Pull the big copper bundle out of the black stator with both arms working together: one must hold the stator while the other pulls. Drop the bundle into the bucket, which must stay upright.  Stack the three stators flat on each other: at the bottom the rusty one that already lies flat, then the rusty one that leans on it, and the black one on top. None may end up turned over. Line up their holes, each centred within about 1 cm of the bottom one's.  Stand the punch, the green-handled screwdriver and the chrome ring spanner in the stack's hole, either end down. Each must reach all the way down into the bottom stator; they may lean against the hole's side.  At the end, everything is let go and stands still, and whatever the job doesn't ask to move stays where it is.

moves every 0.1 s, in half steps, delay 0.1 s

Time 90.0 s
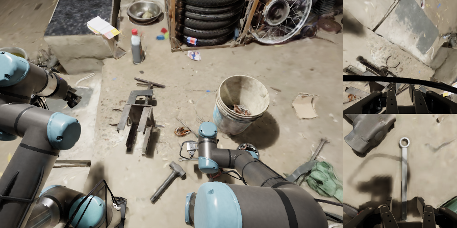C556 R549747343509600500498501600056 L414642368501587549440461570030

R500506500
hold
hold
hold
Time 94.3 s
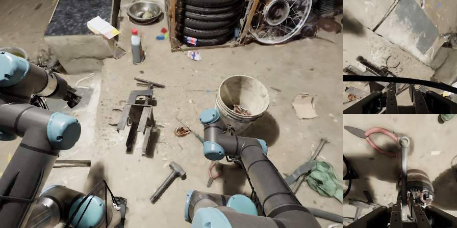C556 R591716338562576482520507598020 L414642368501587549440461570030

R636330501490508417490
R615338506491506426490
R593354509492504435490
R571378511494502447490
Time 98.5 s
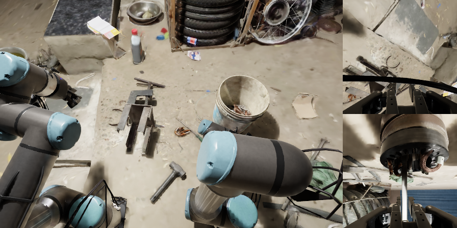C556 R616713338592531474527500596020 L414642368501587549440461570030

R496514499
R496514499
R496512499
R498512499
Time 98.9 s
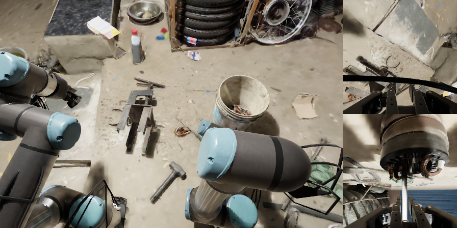C556 R615715338592531474527500596019 L414642368501587549440461570030

R498512499
R498512499
R498510499
R497510497
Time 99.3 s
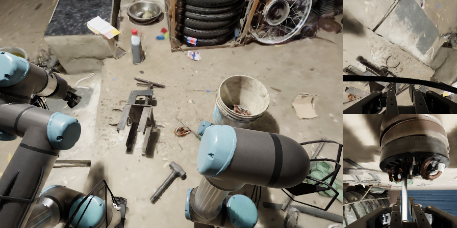C556 R615716338592531474527500596019 L414642368501587549440461570030

R497510497
R497510497
R496510499
R498510499
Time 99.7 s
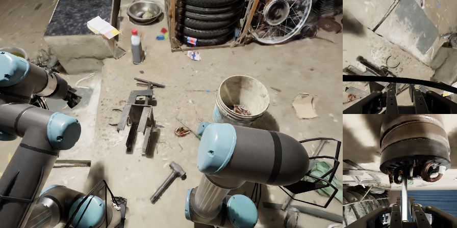C556 R615717338592531474527500596019 L414642368501587549440461570030

R498508499
R498506499
R498504499
R498504499
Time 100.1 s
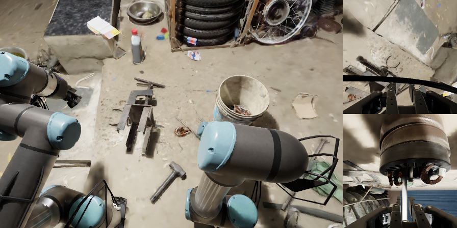C556 R615718338592531474527500596019 L414642368501587549440461570030

R498502499
R498502499
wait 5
R499502497502500501520
R499500497500500500520
R491492501500500500520
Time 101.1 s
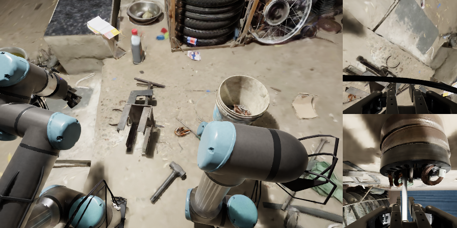C556 R615718338592531474527500596019 L414642368501587549440461570030

R482484504500500500520
R474476507500500500516
R469470510
R466468511
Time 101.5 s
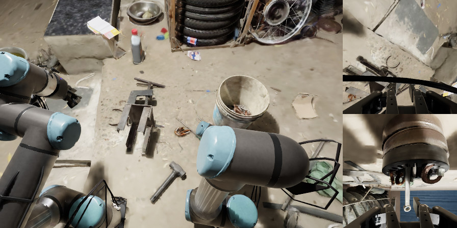C556 R613717338591531474527501596040 L414642368501587549440461570030

R466466511
R473472509
R480478508
R488486504
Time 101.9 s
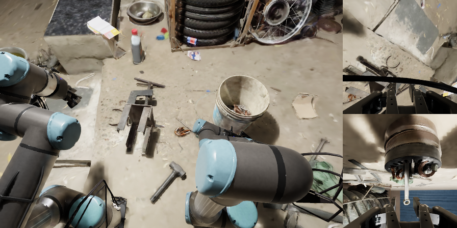C556 R609713339591531475527500596040 L414642368501587549440461570030

R494492504
R497494503
R499496502
hold
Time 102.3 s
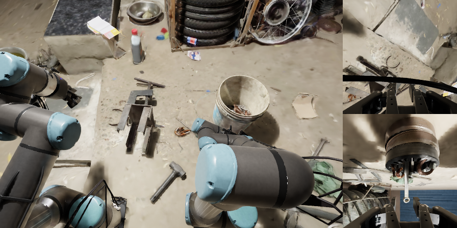C556 R608712340592531474527501596040 L414642368501587549440461570030

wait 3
R500500500503502503500
R496506492507508509500
R490514481513516522500
R479522471521526535500
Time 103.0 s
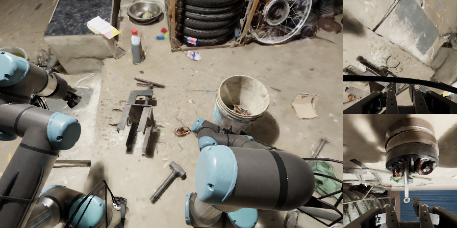C556 R608712339591533474528500596040 L414642368501587549440461570030

R465528468529534549500
R447530470535540560500
R431528479542542566500
R418522491545540570500
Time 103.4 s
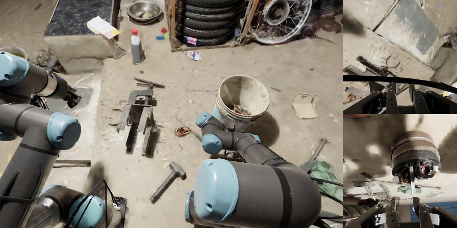C556 R605715336582548468538496592040 L414642368501587549440461570030

R411512504547538569500
R412502514545532563500
R420496522539526555500
R437492520532518541500
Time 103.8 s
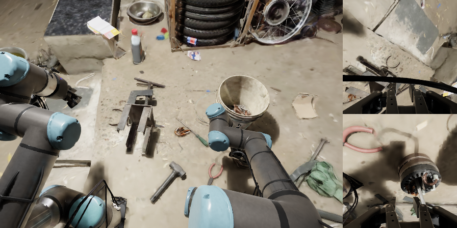C556 R594717335555577469556493583040 L414642368501587549440461570030

R458494516522512527500
R475496510513506516500
R487498506505502508500
R495498502
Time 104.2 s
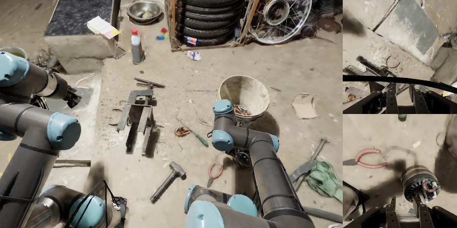C556 R588717337542587475562493578040 L414642368501587549440461570030

hold
hold
R496506505503502503500
R482526519509504510500
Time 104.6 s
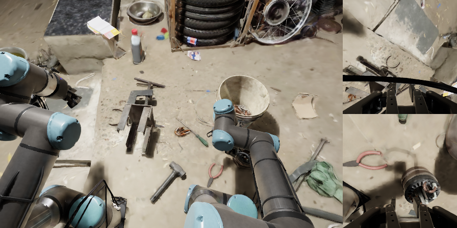C556 R587717338541588475562493578040 L414642368501587549440461570030

R460550539518508521500
R432578562528512534500
R407600585537516545500
R385608605544516555500
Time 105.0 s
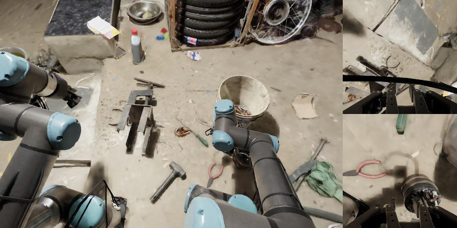C556 R583721342534592480565493576040 L414642368501587549440461570030

R369606618549516563500
R361592623550516566500
R361574622550514566500
R370554610546510560500
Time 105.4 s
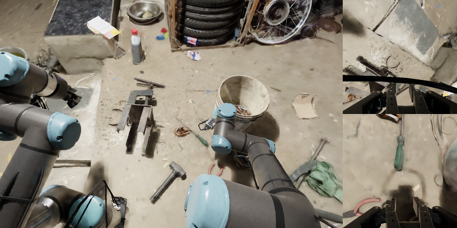C556 R570733354513599495570495571040 L414642368501587549440461570030

R390536591541508551500
R416522567530504539500
R444512541521502525500
R468506522512502515500
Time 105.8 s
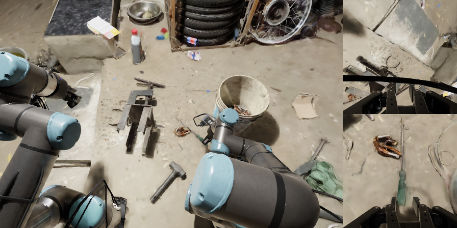C556 R554739368487598515574499567040 L414642368501587549440461570030

R484504509505502508500
R492502504
R497502501
hold
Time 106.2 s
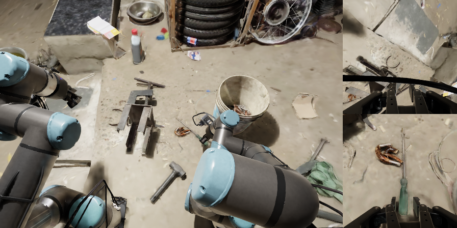C556 R551739370483597519574500567040 L414642368501587549440461570030

hold
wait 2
R498508499500500500507
R496514500500500500507
R495518502500500500507
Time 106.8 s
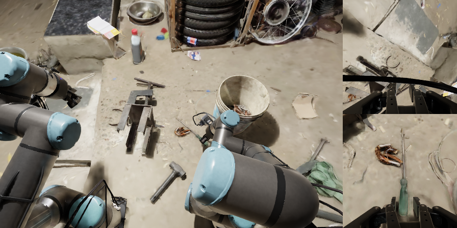C556 R551739370483597519575501566040 L414642368501587549440461570030

R492520504500500500507
R492520504
R492518504
R492516504
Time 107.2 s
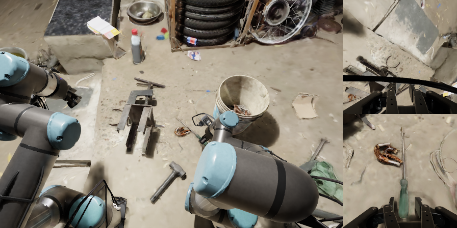C556 R551741370482597519575501566047 L414642368501587549440461570030

R493514502
R495514502
R495512502
R495512502
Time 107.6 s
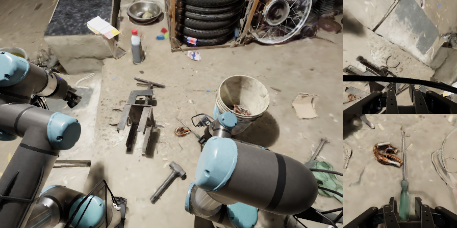C556 R550743371482597519575501566047 L414642368501587549440461570030

R495510502
R496510500
R496508500
R496508500
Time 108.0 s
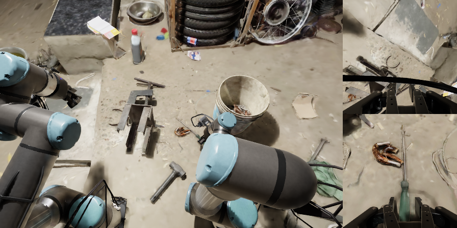C556 R550745371482597519575501566047 L414642368501587549440461570030

R496508500
R496508500
R497508501
R497508501
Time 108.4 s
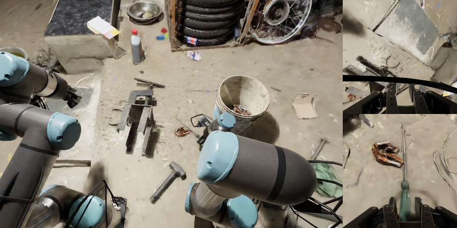C556 R549746371482597519575501566047 L414642368501587549440461570030

R497508501
R496508500
R496506500
R496504500
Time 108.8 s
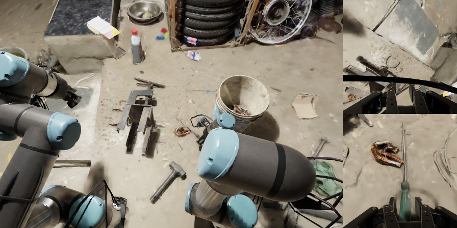C556 R549747372482597519575501566047 L414642368501587549440461570030

R498502499
hold
hold
R500500500501500498460
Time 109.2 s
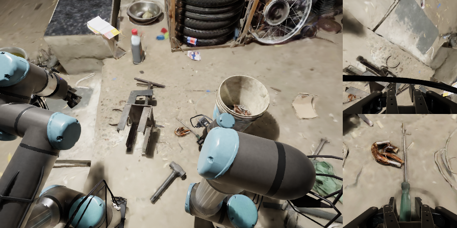C556 R549747372482597519575501566047 L414642368501587549440461570030

R500500500501500498460
R498500499500500500460
hold
R498500499500500500466
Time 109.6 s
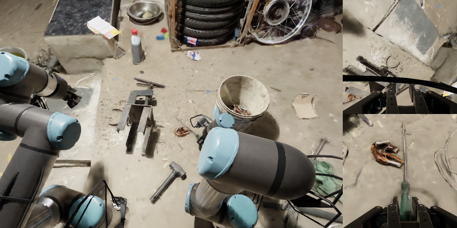C556 R549747372483597519575500566034 L414642368501587549440461570030

R498500499500500500477
R498488499500500500477
R500476500500500500477
R500464500
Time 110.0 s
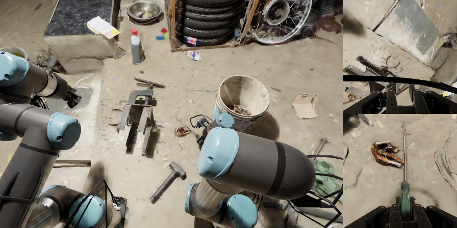C556 R549747372483597519575500566023 L414642368501587549440461570030

R502454501
R501450503
R502452501
R501462503
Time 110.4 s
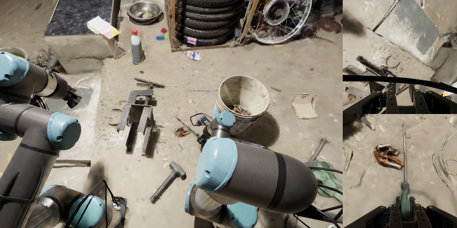C556 R549742371483597519575501566023 L414642368501587549440461570030

R501474503
R501484503
R501490503
R502494501
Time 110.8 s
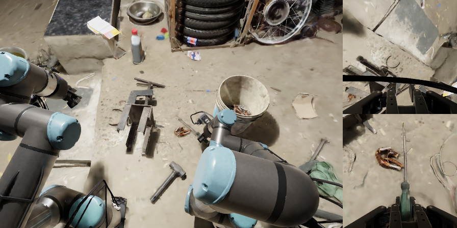C556 R549739371483597519575501566023 L414642368501587549440461570030

R502496501
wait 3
R507492498499498497490
R525476494500494489490
R555450484499488478490
R588418469499482463490
